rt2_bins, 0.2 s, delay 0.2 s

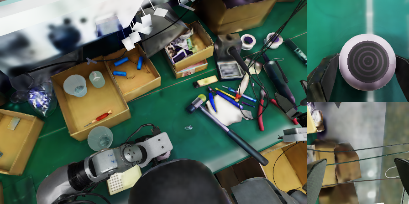R 175 -348 225, 96 26 10, -9 -3 100, 81. L 173 -21 28, 1 -61 -79, -100 -4 1, 64. Camera 107 27 651, 34 -12 -93, -34 -94 0

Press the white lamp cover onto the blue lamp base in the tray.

0 128 128 128 128 128 128 0 128 128 123 129 128 128 184
